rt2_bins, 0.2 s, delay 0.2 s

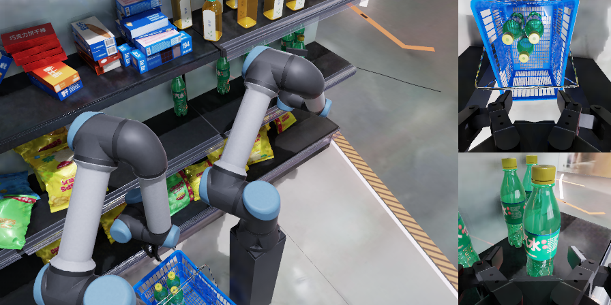R 535 -914 777, 61 -69 -38, -75 -66 0, 85. L 230 11 444, -42 -5 -91, 12 -99 0, 60. Camera -455 218 1801, 53 -40 -75, -60 -80 0

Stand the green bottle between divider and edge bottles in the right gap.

0 141 176 130 126 128 135 1 128 128 128 128 128 128 76
